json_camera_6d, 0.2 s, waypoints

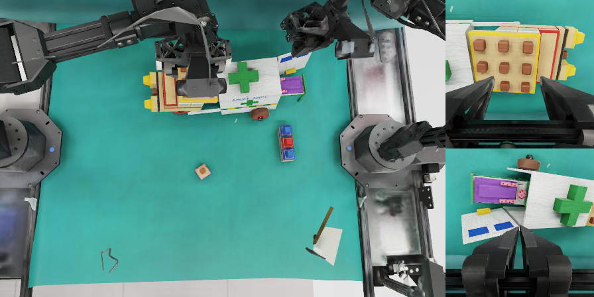R 169 -218 682, -32 37 87, -90 17 -40, 0. L -71 -171 684, -17 25 95, -98 9 -20, 56. Camera 826, 5 -18 -98
{"right": {"position": [0.169, -0.218, 0.682], "rotation": [0.294, 0.913, -0.282, -0.902, 0.167, -0.399], "gripper": 0.000}, "left": {"position": [-0.071, -0.171, 0.684], "rotation": [0.135, 0.963, -0.233, -0.977, 0.089, -0.195], "gripper": 0.056}}

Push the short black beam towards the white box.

{"right": {"position": [0.169, -0.218, 0.682], "rotation": [0.294, 0.913, -0.283, -0.902, 0.167, -0.399], "gripper": 0.000}, "left": {"position": [-0.091, -0.171, 0.674], "rotation": [0.244, 0.907, -0.342, -0.969, 0.214, -0.125], "gripper": 0.014}}
